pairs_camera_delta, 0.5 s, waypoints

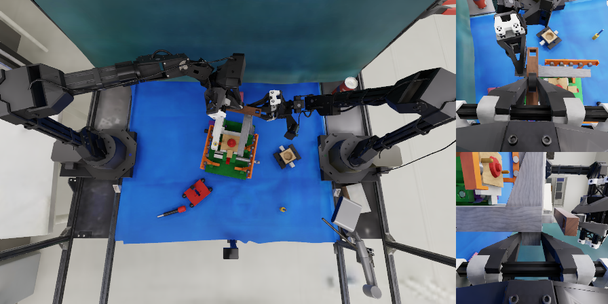R 79 -151 676, -99 8 8, -10 -21 -97, 30. L 34 -146 590, 67 29 68, -19 96 -21, 12. Camera 801, 2 -21 -98

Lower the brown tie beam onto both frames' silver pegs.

R: position x=+12 y=+1 z=-2 rotation rx=+0.5 ry=-4.7 rz=+1.2 grip=-30 | L: position x=+0 y=+1 z=+3 rotation rx=+0.0 ry=-0.1 rz=-0.2 grip=-12
